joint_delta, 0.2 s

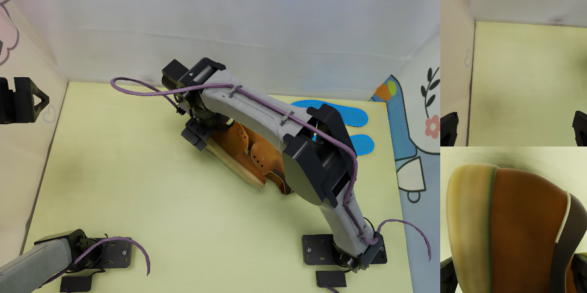R joints 47 134 114 -73 3 -1, 304 10 66, 0 -7 -100, 75 -66 4, 88. L joints 12 74 91 -80 7 11, 272 345 313, 46 -3 -89, -3 -100 2, 89. Camera 55 -4 728, 29 -1 -96, -1 -100 1

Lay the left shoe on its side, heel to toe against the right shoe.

R506508500521494511501 L500500500500500500501
